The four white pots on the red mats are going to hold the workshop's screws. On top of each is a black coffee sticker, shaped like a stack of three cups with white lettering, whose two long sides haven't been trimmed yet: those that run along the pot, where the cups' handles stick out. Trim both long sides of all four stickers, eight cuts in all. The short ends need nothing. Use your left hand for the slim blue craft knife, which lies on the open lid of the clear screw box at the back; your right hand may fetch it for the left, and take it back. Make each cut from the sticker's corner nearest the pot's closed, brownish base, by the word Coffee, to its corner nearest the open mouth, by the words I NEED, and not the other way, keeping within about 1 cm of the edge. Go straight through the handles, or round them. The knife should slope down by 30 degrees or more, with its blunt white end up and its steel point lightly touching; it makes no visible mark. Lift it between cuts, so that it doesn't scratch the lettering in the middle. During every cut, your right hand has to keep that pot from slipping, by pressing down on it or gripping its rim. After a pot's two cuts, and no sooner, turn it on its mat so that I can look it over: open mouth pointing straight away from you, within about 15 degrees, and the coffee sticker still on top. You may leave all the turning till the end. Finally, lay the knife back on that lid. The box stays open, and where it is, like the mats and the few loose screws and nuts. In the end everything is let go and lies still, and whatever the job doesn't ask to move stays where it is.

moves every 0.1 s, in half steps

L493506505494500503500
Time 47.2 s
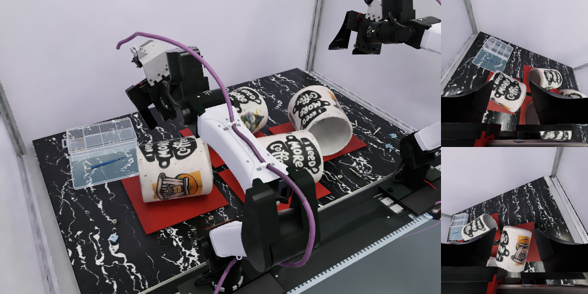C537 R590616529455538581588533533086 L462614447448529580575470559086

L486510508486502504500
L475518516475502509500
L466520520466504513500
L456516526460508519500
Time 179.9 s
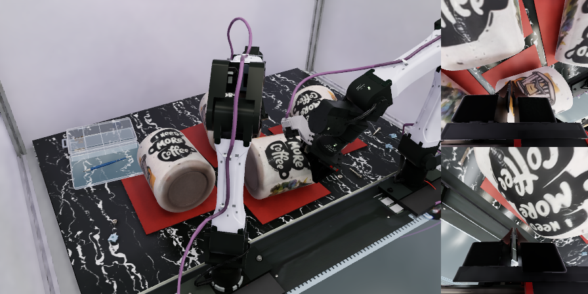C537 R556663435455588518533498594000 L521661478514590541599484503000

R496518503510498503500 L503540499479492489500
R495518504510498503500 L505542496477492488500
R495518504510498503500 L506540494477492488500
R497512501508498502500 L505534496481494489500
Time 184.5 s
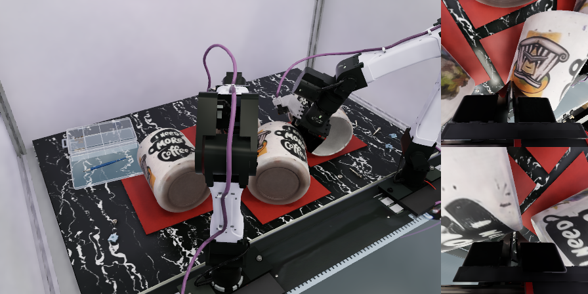C537 R562669474466592518534494594000 L515663451520588543595472514000

R506494489498500508500 L505500498
R497490494498502508500 L505500498
R494492494498502508500 L504500497
R494492494496502507500
R494492494496502507500
R494490494493518512500 L500504500497502501500
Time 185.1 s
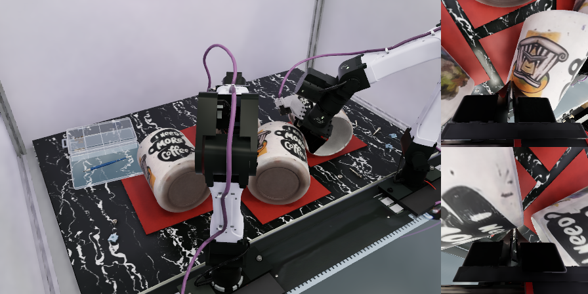C537 R562669473465592519535494594000 L516663451520588543595471514000

R495488493490532515500 L495508502494500499500
R497490494487544516500 L492512502489500499500
R497492496486550513500 L492516502485500499500
R497494501486554513500 L492518502480498498500
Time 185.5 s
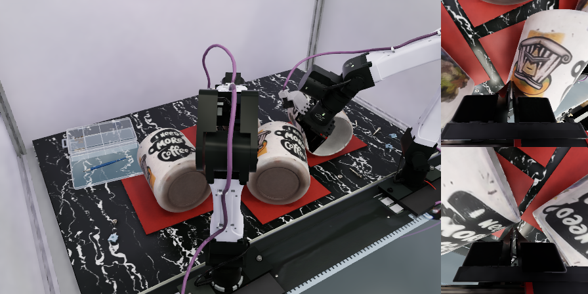C537 R562667472462590520551502586000 L515665451521589540595471515000

R496494503486556513500 L492518502480498498500
R496492503486558513500 L495516502480498498500
R498492504487560511500 L493516501481498497500
R498492504487560511500 L496516500481496497500
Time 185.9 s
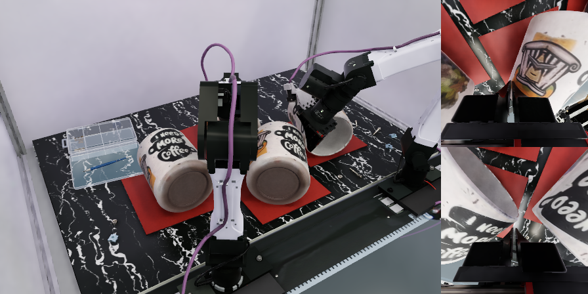C537 R561666472462589524571511570000 L515667452521592534594472518000

R500492504487560511500 L496516500480496496500
R484488509492544511500 L509510491484498496500
R467486514494528511500 L522506485488500493500
R454482523497514510500 L534500471493500492500
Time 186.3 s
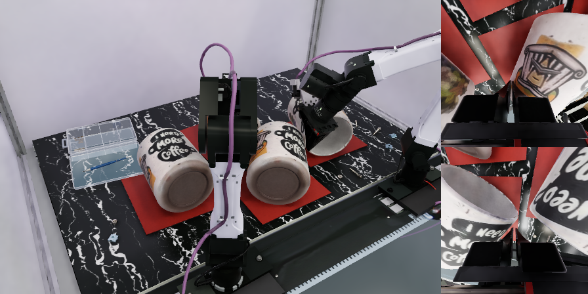C537 R560665472463589527582517555000 L514668452521593530594472520000

R438478530499508511500 L542498461494500490500
R433476534497504510500 L549498452497498489500
R430476537497502510500 L555498446496500486500
R425476537494500511500 L560502444494498485500
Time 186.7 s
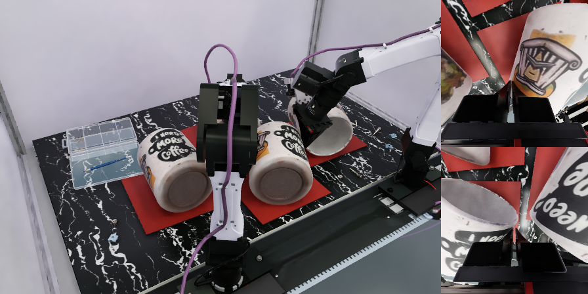C537 R557665475468591527584514552000 L516666449519592534594473519000

R421474532492496511500 L562506445494498485500
R424478527492494511500 L563510448492498486500
R429480523492492511500 L559512450491498488500
R436484517492492511500 L552512458491496488500
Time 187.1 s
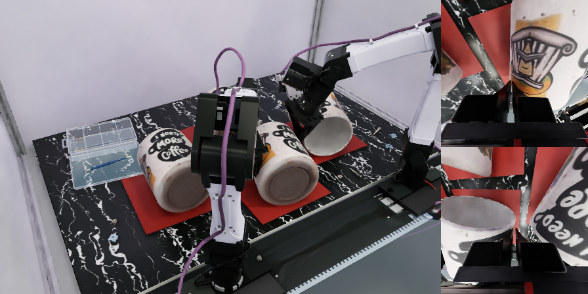C537 R553665480472593525585511552000 L521666443518592535594473519000

R441486511491492513500 L547514464491496488500
R443488508490492515500 L543514467491496488500
R446488507490494515500 L542514468491498488500
R446488507491494516500 L540512472491498488500
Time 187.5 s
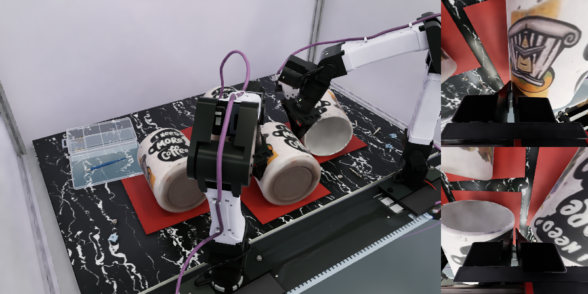C537 R552665481473593524585511552000 L522666441517592535594474521000

R446488507491494516500 L540514472491498488500
R447490505493494517500 L540514472491498488500
R448488504493494517500 L537512477491500488500
R449488502493494517500 L536512481491500488500
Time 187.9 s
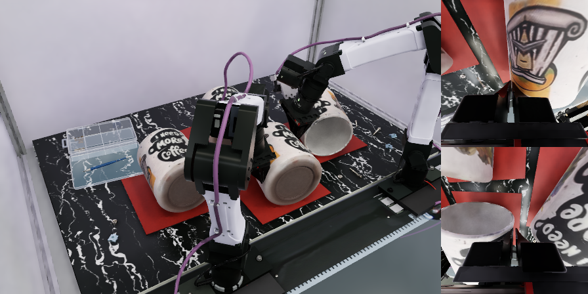C537 R551665482473594522585512552000 L524667439516592535594475522000

R449488502493494517500 L534510484492500486500
R449486502493494517500 L533510486492502486500
R450488500493494517500 L533510486492502486500
R453488499496496516500 L530510487493502487500
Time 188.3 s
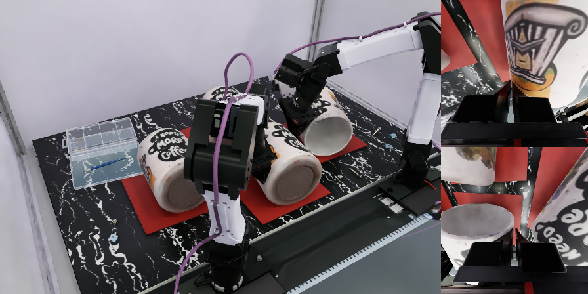C537 R550665483472594521584513552000 L524667438517593534594475523000

R462488500497496514500 L528508490495502488500
R471488495498498512500 L523508495496502491500
R478490495497498510500 L521504500498502492500
R482492495498500508500 L519502503499502493500
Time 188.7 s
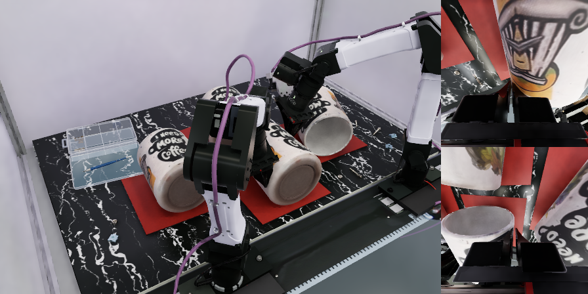C537 R547665483469593520583516553000 L526668436518593531594474524000

R485494494496500507500 L517502507501502494500
R489496494 L514502508501502494500
R494498494 L513500509503502495500
R498500495 L511500513505502496500
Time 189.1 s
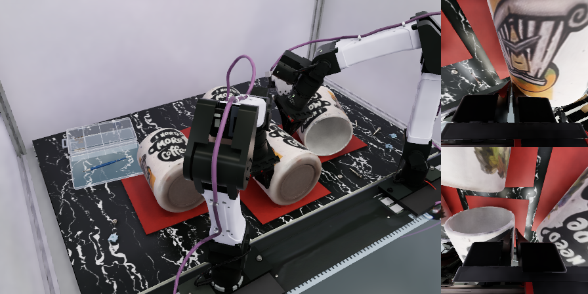C537 R545664483466592520582518554000 L526668435519594530593473524000

R500502496 L511500513505500496500
R500502496 L508500514505500496500
R500502496 L510500515505500496500
R501502494 L510500515505500496500
R500502496 L510500515505500496500
R502502496 L510500515505500496500
R502502496 L510498515505500496500
R502502496 L510500515505500496500
R502502496 L510500515505500496500
R519500508 L486500497505500496500
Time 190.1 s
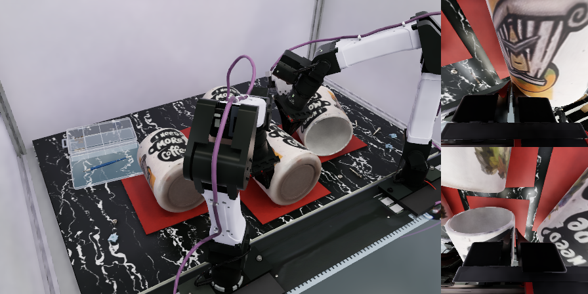C537 R545664483466592520583519553000 L526668435519594529593473524000

R534496521501500498500 L460500481
R539496524 L453498477
R544492528510494490500 L446490486503502506500
R544488528518490485500 L443484501501506519500
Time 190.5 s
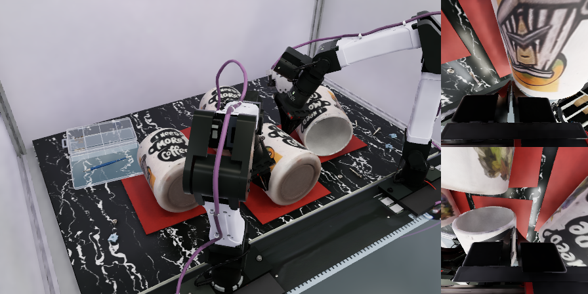C537 R544663483462591515582526552000 L525668432526591531591466524000

R546474537527482476500 L431476510495506529500
R546458545533476473500 L419464520493506537500
R543440564538480475500 L411458534494504540500
R550444575539484474500 L407460536496504541500
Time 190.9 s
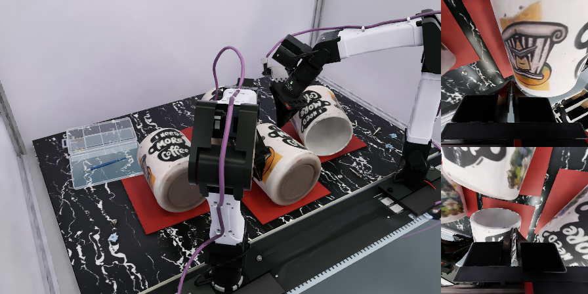C537 R539654486455588517574526561000 L521662438522593530594471521000

R560454583537490470500 L408464534494502540500
R561472588532496470500 L406464540495500538500
R561490597530502471500 L405464549497498535500
R559506592525502470500 L402464554498498533500
